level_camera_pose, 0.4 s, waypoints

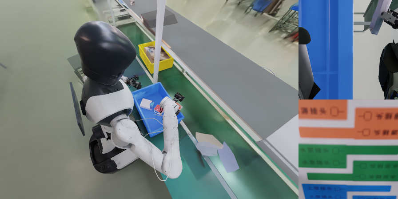R 204 789 388, 34 88 34, 71 0 -70, 89. L -97 893 726, 92 0 -39, 0 -100 0, 51. Camera 1054, 0 85 52, 100 0 0
R551697347534588534571500430089 L476723432592500461500400500051

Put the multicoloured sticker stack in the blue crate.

R539703347533588535572500431049 L476723432592500461500400500049
